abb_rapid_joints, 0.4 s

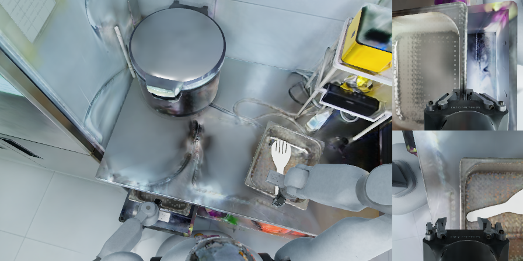R joints -92 -66 22 138 93 -19 -8, 253 -294 692, 5 -3 -100, 89 -44 5, 64. L joints 81 -54 4 -97 60 20 49, 281 209 322, 26 -7 -96, -92 28 -27, 12. Camera 65 41 1821, 39 -2 -92, -3 -100 1
T_ROB_R: MoveAbsJ [-92.3,-66.5,22.3,137.5,92.7,-19.2,-7.5], vmax, fine, tool0;
T_ROB_R: g_MoveTo 64.1;
T_ROB_L: MoveAbsJ [81.2,-54.1,4.3,-96.7,60.1,20.0,49.3], vmax, fine, tool0;
T_ROB_L: g_MoveTo 11.9;

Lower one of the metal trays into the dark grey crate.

T_ROB_R: MoveAbsJ [-93.1,-66.2,22.4,138.1,92.8,-18.9,-5.1], vmax, fine, tool0;
T_ROB_R: g_MoveTo 63.9;
T_ROB_L: MoveAbsJ [79.8,-56.1,5.2,-92.1,60.5,18.6,47.2], vmax, fine, tool0;
T_ROB_L: g_MoveTo 0.0;
